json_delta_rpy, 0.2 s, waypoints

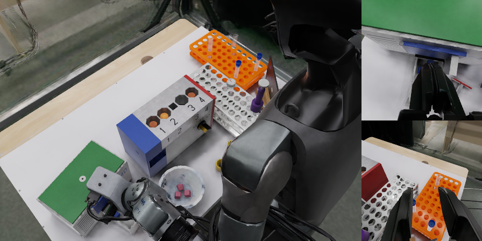R 259 -250 243, 79 49 -38, 52 -86 -2, 30. L 204 305 85, 55 25 -79, 41 -91 0, 0. Camera -75 345 773, 41 -36 -84, -66 -75 0

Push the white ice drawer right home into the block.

{"right": {"position": {"x": 0.0, "y": 0.3, "z": 0.3}}, "left": {"position": {"x": -22.3, "y": -5.0, "z": 5.4}, "rotation": {"roll": 0.1, "pitch": -1.9, "yaw": -7.0}}}
